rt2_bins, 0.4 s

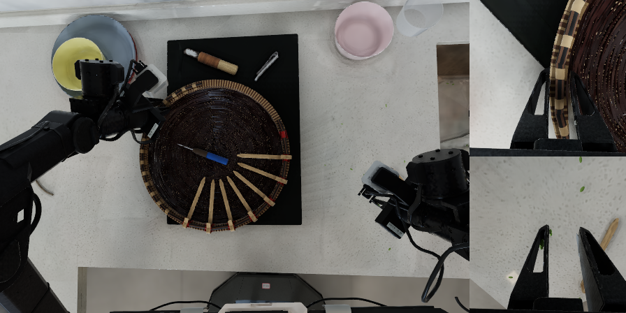R 241 -247 70, 16 20 -97, 75 -66 -1, 25. L 455 185 47, 31 -35 -88, -74 -67 0, 14. Camera 297 -26 706, 6 9 -99, -6 -99 -10

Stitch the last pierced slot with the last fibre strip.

0 115 92 123 127 129 107 189 128 128 128 128 128 128 255
